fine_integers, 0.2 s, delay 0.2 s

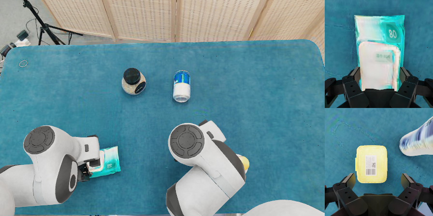R 389 -77 113, 10 -15 -98, -80 -60 2, 85. L 344 292 54, -3 -1 -100, -96 -26 3, 69. Camera 256 1 884, 35 5 -94, 7 -100 -3
38895,-7727,11345,27192,-13563,2347,8480,34424,29192,5382,24730,-18926,-213,6938

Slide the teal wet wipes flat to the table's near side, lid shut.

40592,-8741,11436,27841,-13871,796,8467,33127,26878,5756,23655,-20654,90,5000
